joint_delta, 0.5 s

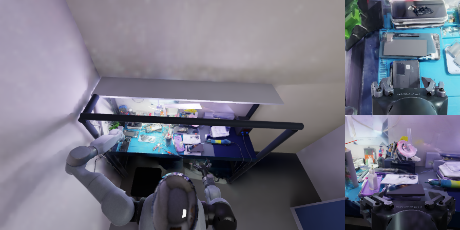R joints -106 73 31 127 12 -14 -1, 416 -219 109, 95 14 -29, 15 -99 0, 102. L joints -34 -31 108 -75 -116 35 -11, 588 463 29, 37 4 -93, -3 -100 -5, 74. Camera -64 15 1239, 64 1 -77, 4 -100 2

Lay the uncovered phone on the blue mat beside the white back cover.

L425486583510679480694499
